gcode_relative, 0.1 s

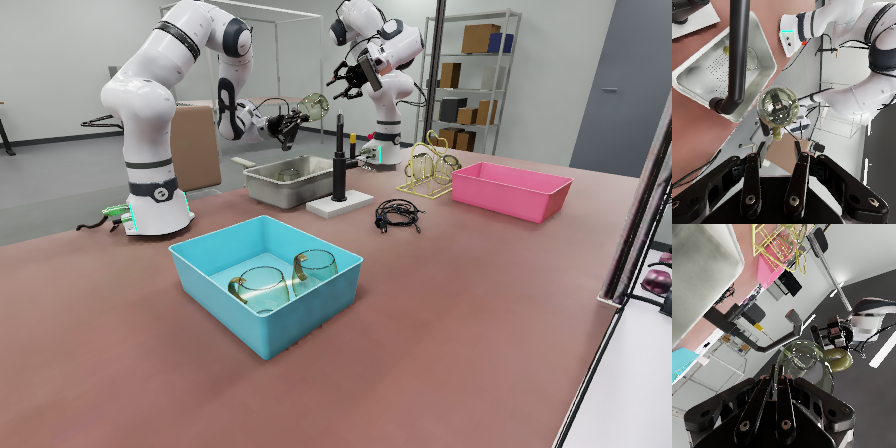R -3 24 274, 95 16 27, -30 68 67, 7. L 19 140 365, -69 -54 -49, -24 -47 85, 46. Camera 990 -823 429, -64 65 -40, 71 70 1

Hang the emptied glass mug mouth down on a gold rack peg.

T1 G91 G1 X0.6 Y-0.3 Z0.9 A0.0 B0.0 C0.0 S0.4
T2 G91 G1 X-5.0 Y-3.1 Z-5.0 A-0.3 B0.0 C-0.5 S46.3
